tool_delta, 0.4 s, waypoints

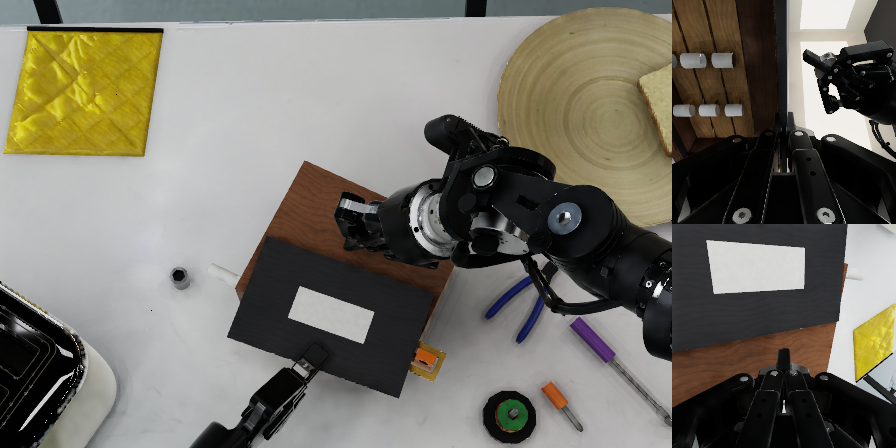R 20 1003 335, -47 87 17, -82 -50 29, 0. L -22 1040 218, 64 0 77, 1 -100 0, 6. Camera 1175, 0 94 33, 100 0 0

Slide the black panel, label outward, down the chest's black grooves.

R507498470480509505528 L503535480500490500494
